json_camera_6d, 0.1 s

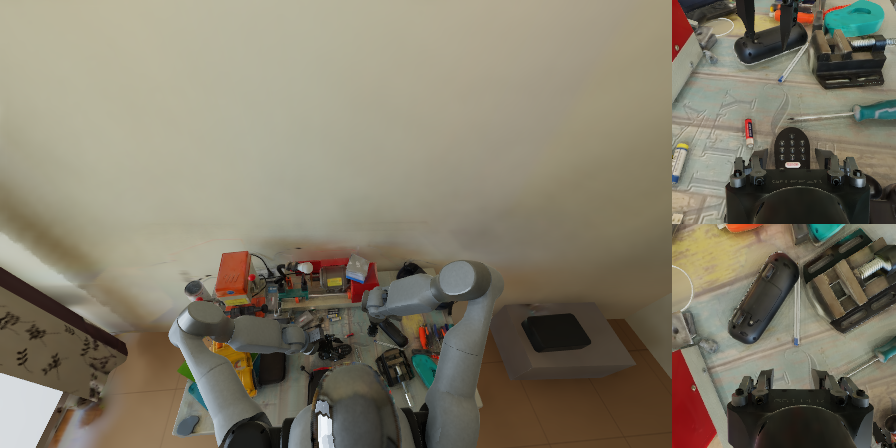R 152 447 1187, 1 63 77, -28 75 -61, 47. L 31 538 1208, 66 41 63, 18 73 -66, 60. Camera 1286, -1 -67 -75
{"right": {"position": [0.152, 0.447, 1.187], "rotation": [0.961, 0.208, -0.182, -0.276, 0.746, -0.606], "gripper": 0.047}, "left": {"position": [0.031, 0.538, 1.208], "rotation": [0.728, -0.551, -0.408, 0.182, 0.729, -0.660], "gripper": 0.060}}

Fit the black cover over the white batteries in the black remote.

{"right": {"position": [0.153, 0.447, 1.187], "rotation": [0.962, 0.207, -0.181, -0.275, 0.747, -0.605], "gripper": 0.047}, "left": {"position": [0.021, 0.523, 1.187], "rotation": [0.726, -0.552, -0.411, 0.182, 0.730, -0.659], "gripper": 0.060}}
